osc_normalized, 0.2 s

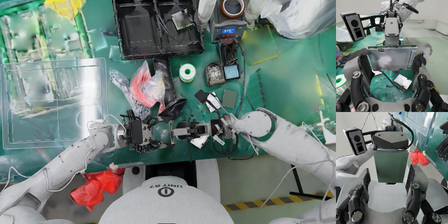R 243 -25 250, -9 99 -14, 1 -14 -99, 71. L 242 -11 245, 8 -99 13, -100 -8 1, 74. Camera 287 -13 977, 3 2 -100, -1 -100 -2

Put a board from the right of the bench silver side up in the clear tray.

[0.002, -0.066, 0.005, -0.010, -0.024, 0.015, -0.20, -0.004, 0.040, 0.006, -0.004, -0.003, -0.001, 0.44]
